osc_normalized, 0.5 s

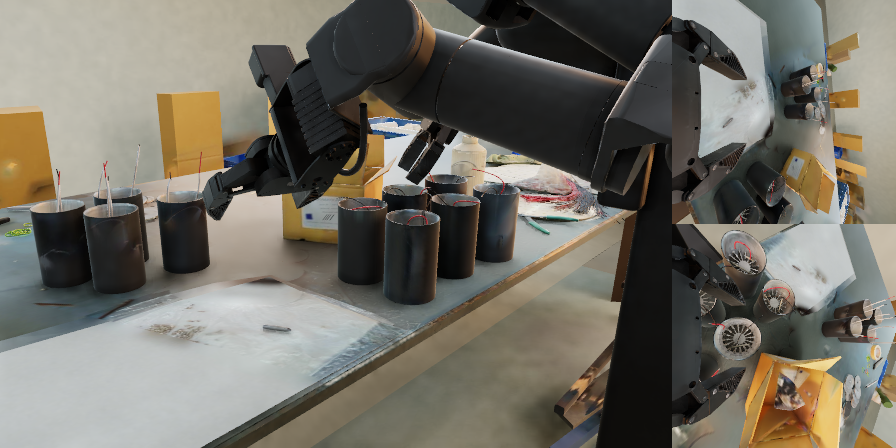R 338 -76 158, 36 39 -85, 72 -69 0, 108. L 255 345 204, 76 -19 -62, -25 -97 -1, 108. Camera -320 763 415, 67 -67 -31, -71 -71 0

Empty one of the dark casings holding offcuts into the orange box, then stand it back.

[-0.018, 0.005, -0.205, 0.001, -0.002, 0.001, -1.00, 0.000, 0.000, 0.000, 0.000, 0.000, 0.000, -1.00]
